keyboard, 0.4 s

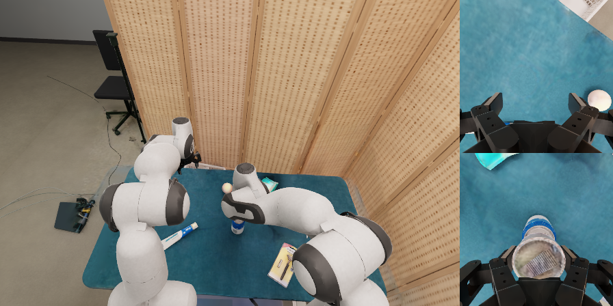R 81 975 535, 0 100 -1, 48 -1 -88, 55. L -186 927 750, 0 100 -1, 86 0 51, 84. Camera 1154, 3 73 69, 100 -4 0

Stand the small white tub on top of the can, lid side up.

R> f27 s3 x39
